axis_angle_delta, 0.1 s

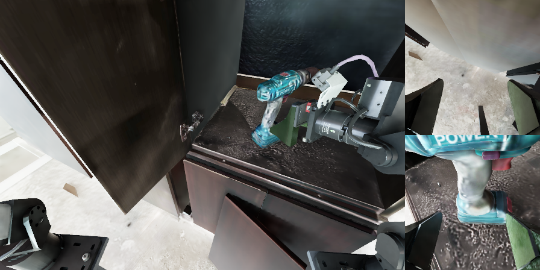R 312 -210 100, 79 56 -25, 56 -82 -6, 87. L 271 354 298, 83 1 -56, 0 -100 -2, 87. Camera -79 -20 400, 75 8 -66, 7 -100 -4

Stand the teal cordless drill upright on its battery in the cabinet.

done
